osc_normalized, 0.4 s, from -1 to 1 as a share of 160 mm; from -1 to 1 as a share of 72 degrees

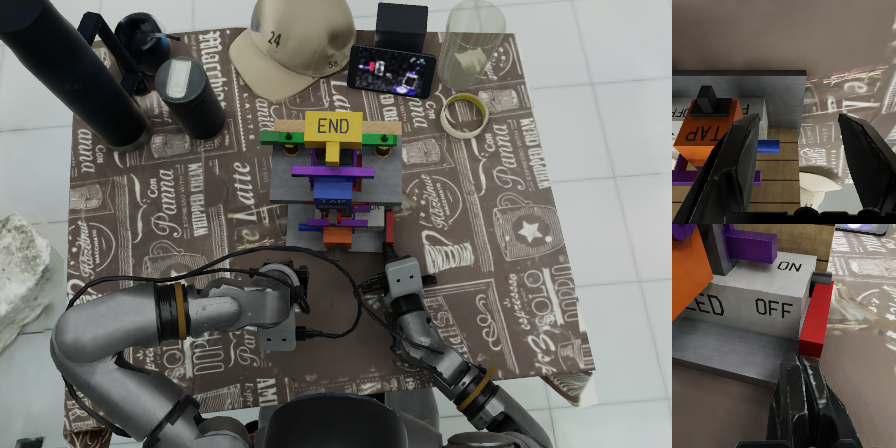R 302 -66 22, 91 23 -34, 25 -97 1, 0. L 244 92 114, 38 -2 -92, 2 100 -1, 44. Camera 103 1 873, 27 2 -96, 1 -100 -2

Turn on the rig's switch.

[0.012, 0.010, 0.188, -0.001, 0.001, 0.002, 1.00, 0.000, 0.000, 0.000, 0.000, 0.000, 0.000, -0.10]
